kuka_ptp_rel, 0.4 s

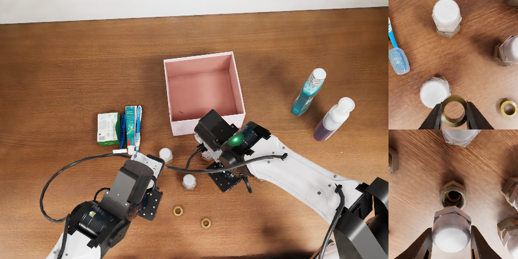R joints 40 95 62 -54 0 5, 227 -57 76, 3 2 -100, 59 -81 0, 31. L joints -33 54 28 -34 -4 -7, 201 134 86, 46 -20 -87, -41 -91 0, 20. Camera 18 17 894, 37 0 -93, -4 -100 -2

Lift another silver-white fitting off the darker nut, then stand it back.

R: PTP_REL {A1 0.09, A2 -0.04, A3 0.14, A4 -0.24, A5 0.00, A6 0.10}
R: GRIP(18.7)
L: GRIP(9.0)
